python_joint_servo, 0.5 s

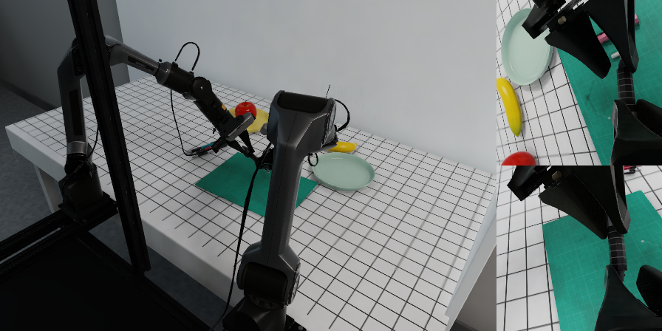R joints 16 110 -67 62 53 -99, 338 -33 95, -1 76 -65, 96 -17 -22, 26. L joints -34 99 -62 -27 25 104, 339 21 110, 32 -50 -80, -80 30 -51, 13. Camera -351 -530 668, 64 51 -56, 63 -78 1
right.servo_j([0.274, 1.928, -1.175, 1.084, 0.930, -1.728])
right.gripper.move(0.026)
left.servo_j([-0.599, 1.727, -1.087, -0.468, 0.428, 1.815])
left.gripper.move(0.013)

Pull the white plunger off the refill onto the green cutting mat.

right.servo_j([0.276, 1.965, -1.195, 1.139, 0.965, -1.803])
left.servo_j([-0.602, 1.740, -1.088, -0.462, 0.416, 1.807])
left.gripper.move(0.000)
